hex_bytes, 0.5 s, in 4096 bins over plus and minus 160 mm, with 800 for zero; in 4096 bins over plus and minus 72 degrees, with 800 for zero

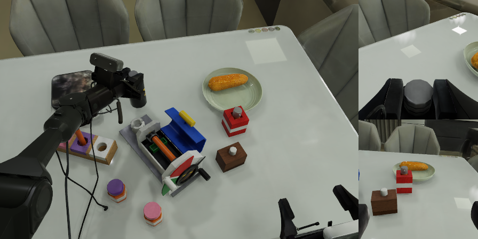R 265 570 211, -19 15 97, 98 -8 20, 98. L -129 595 574, 47 34 81, 87 -2 -49, 26. Camera 743, 0 82 58, 100 0 0

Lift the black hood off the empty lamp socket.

8008008008008008000007677D482B8087FD7F6FFF
